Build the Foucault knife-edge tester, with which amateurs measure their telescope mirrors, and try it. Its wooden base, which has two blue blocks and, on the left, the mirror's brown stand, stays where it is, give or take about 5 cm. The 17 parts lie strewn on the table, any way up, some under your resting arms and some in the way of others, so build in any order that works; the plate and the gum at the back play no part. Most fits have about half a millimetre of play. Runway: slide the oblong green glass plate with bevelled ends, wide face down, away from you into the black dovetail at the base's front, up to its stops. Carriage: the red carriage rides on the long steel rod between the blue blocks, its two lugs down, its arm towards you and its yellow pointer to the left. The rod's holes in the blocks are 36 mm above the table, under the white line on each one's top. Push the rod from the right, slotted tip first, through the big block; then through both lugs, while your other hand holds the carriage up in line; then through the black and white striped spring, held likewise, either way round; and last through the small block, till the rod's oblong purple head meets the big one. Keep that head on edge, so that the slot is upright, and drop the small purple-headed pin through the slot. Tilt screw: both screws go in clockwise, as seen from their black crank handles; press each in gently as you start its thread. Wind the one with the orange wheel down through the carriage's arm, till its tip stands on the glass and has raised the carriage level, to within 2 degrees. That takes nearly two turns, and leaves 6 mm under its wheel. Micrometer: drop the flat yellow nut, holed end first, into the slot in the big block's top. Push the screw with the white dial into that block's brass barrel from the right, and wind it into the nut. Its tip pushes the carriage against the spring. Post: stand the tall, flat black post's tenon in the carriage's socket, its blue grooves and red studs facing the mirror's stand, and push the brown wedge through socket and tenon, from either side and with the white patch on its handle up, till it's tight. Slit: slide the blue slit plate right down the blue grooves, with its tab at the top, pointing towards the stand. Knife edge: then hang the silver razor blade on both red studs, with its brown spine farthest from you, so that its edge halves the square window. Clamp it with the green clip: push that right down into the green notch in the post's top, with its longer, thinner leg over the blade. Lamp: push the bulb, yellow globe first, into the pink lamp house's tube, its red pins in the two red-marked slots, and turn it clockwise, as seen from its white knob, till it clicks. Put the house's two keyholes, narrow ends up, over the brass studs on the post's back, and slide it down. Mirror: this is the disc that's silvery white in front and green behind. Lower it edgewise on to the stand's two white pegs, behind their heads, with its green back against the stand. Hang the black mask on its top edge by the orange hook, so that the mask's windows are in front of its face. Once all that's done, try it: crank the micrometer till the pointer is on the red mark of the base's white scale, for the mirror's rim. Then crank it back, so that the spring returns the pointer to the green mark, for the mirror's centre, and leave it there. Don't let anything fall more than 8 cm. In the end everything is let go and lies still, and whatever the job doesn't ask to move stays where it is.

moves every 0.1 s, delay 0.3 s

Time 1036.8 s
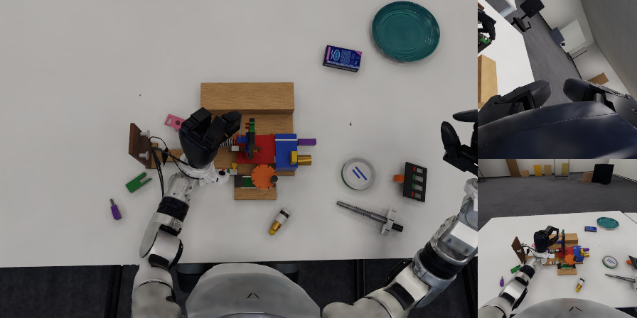C577 R577615289420504560530416545013e579660227 L500663306576502565501400502037e462671244

L501503500502495501490
L502504500503493502490
L503505500504493503490
L502504499503496503490
L501504499501498502490
L500502499
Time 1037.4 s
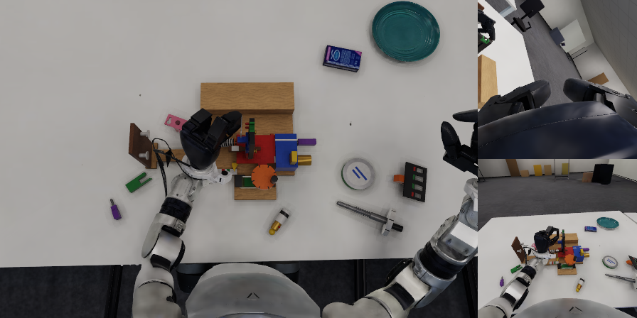C577 R577615289420504560530416545013e579660227 L500663306573500569501400499037e462672244

L500502499
L500502499
L500502499
hold
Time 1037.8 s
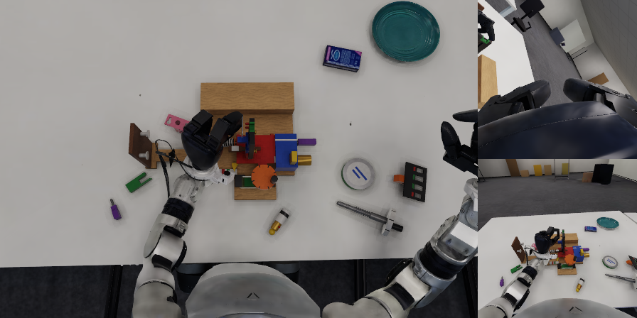C577 R577615289420504560530416545013e579660227 L501664306571500571502400498037e463672244

hold
hold
L501501499
L501501498499500499490
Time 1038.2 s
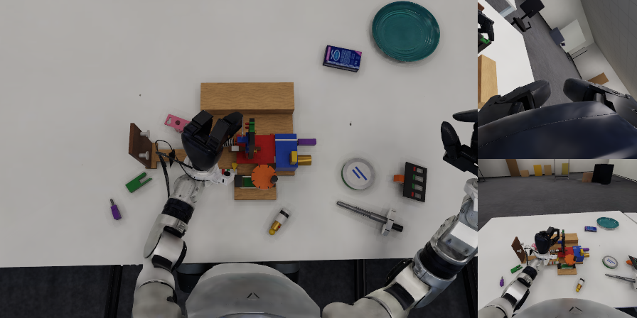C577 R577615289420504560530416545013e579660227 L501664306571500571502400497037e463672243

hold
hold
hold
hold
hold
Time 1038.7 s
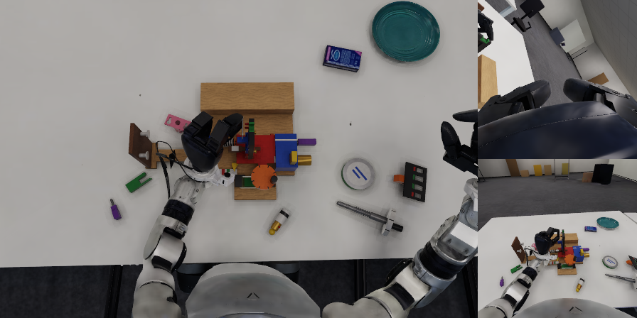C577 R577615289420504560530416545013e579660227 L501664305571500571502400497037e463673243

L502501501
L504501501
L504501501
L504501501
L504501501
L505501501
L506500501
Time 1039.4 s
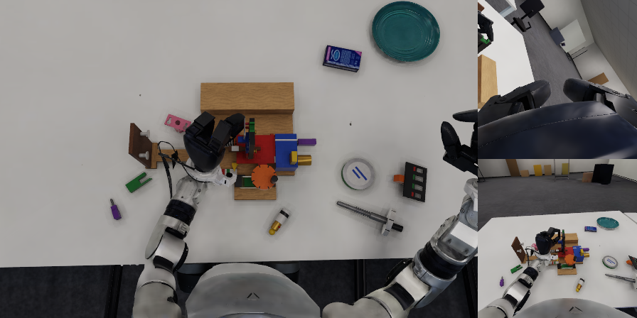C577 R577615289420504560530416545013e579660227 L502664305571499571501400498037e464673243

L506500501
L507500501
L500500500500500500490
L500500500
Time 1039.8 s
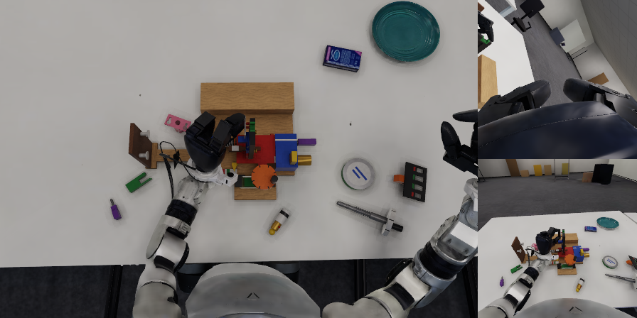C577 R577615289420504560530416545013e579660227 L502664305570498572500400498037e464673243

hold
hold
hold
L500500500
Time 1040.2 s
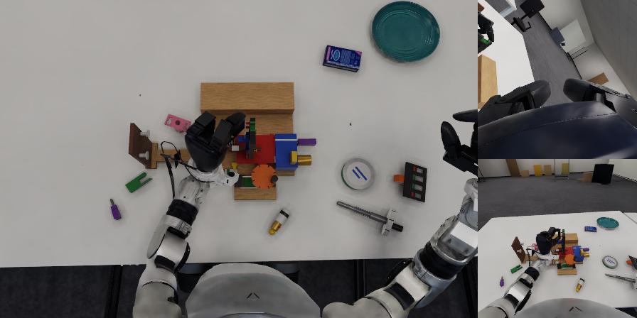C577 R577615289420504560530416545013e579660227 L502664306569498572500400498037e465673243

L498500500
hold
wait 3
L499500501500497501490
L498501501500495501490
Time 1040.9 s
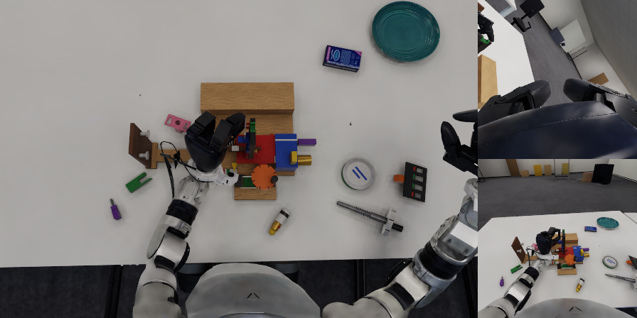C577 R577615289420504560530416545013e579660227 L502664305570498571500400498037e465673243

L498500500500496501490
hold
hold
hold
hold
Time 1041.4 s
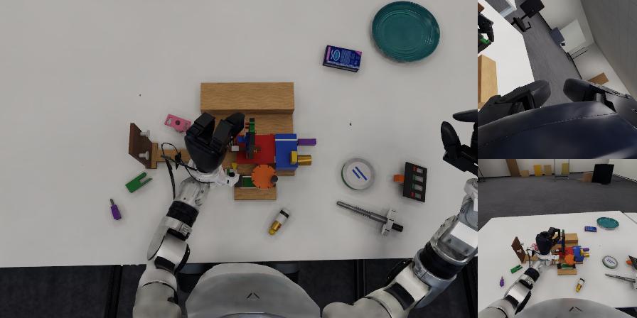C577 R577615289420504560530416545013e579660227 L502664306568499574501400499037e465673242

L501500500
L503500500
L504500500
L505500500
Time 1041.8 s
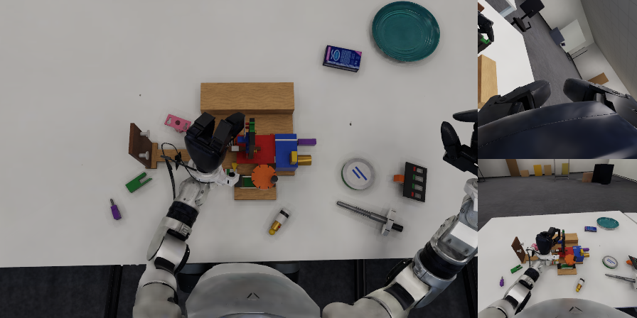C577 R577615289420504560530416545013e579660227 L502664306567500574501400499037e465674242

L505500500
L506500500500500501490
L507500500
L508500500
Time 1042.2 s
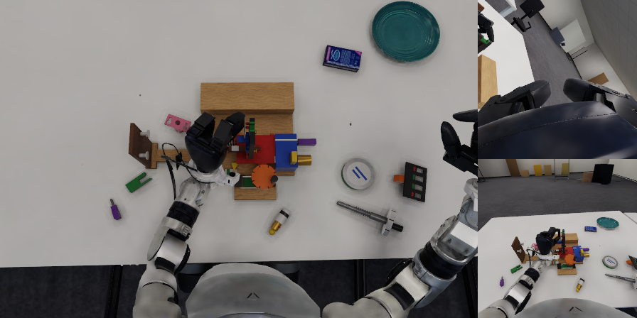C577 R577615289420504560530416545013e579660227 L502664306566500575501400498037e465674242

L500500500500500500490
L500500500
L502500499
hold
